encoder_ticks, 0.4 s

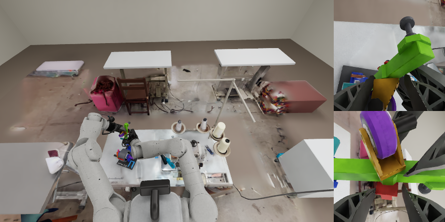R joints 12 -100 -36 -78 74 31 -38, 563 240 264, 84 44 -32, 42 -15 90, 38. L joints -38 -65 94 -59 -141 47 -56, 555 280 288, 22 -51 -83, -16 -86 48, 45. Camera -71 -56 1216, 66 -2 -75, -5 -100 -2
2184,905,1642,1156,2893,2397,1619,38,1619,1303,3123,1380,443,2578,1409,45

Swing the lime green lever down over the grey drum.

2206,940,1659,1068,2915,2423,1569,39,1591,1313,3138,1389,483,2599,1368,47
